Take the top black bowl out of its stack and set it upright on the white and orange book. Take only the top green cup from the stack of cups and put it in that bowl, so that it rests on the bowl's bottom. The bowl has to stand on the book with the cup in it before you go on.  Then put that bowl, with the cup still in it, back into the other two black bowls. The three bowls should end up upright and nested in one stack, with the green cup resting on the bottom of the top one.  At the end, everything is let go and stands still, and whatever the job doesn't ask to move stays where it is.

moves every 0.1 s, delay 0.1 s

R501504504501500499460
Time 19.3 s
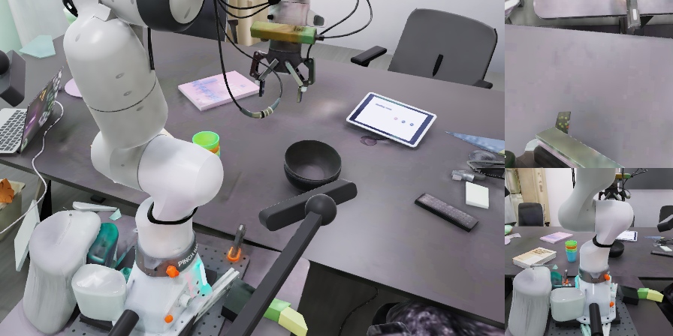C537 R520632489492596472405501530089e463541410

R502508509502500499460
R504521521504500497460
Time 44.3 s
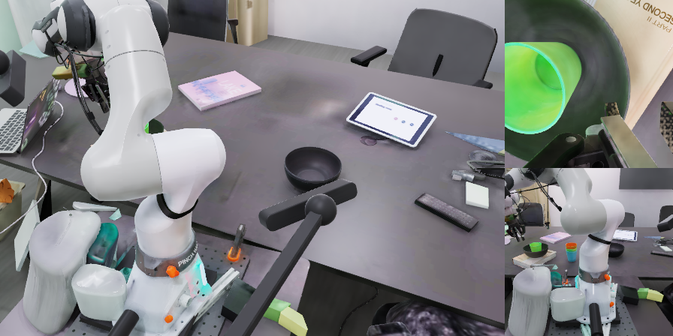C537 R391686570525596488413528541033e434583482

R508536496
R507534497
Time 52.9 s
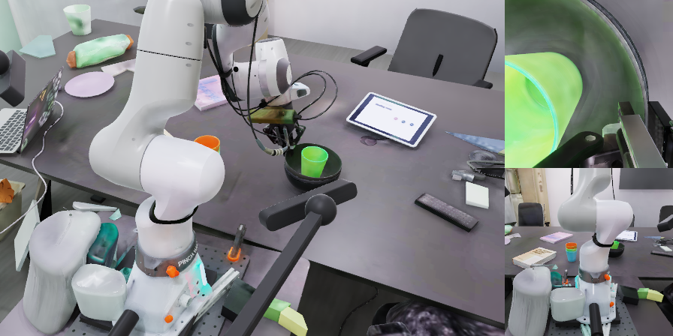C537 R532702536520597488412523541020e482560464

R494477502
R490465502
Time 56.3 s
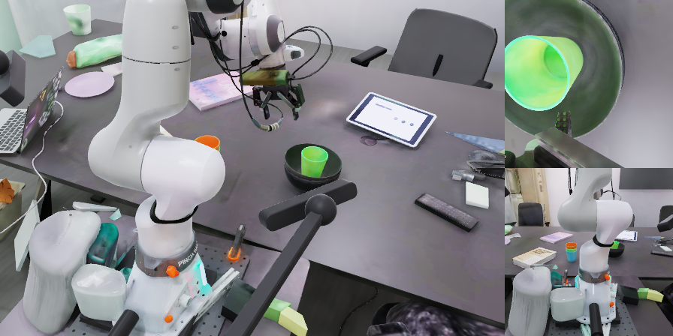C537 R526675539520597487412523541089e476550452

done
